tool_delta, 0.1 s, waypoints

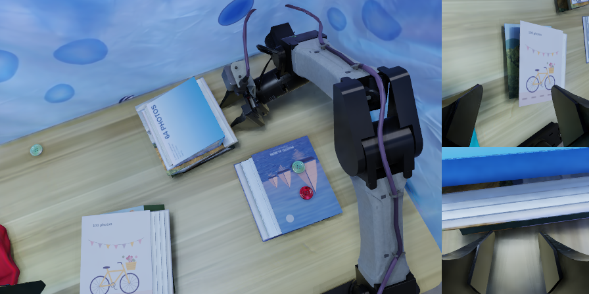R 7 740 322, -86 41 -30, -33 1 95, 54. L -331 608 -32, 29 60 75, 85 -52 9, 86. Camera 762, -1 95 32, 100 1 0

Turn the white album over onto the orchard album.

R501498510500500498499 L500500500500500500501
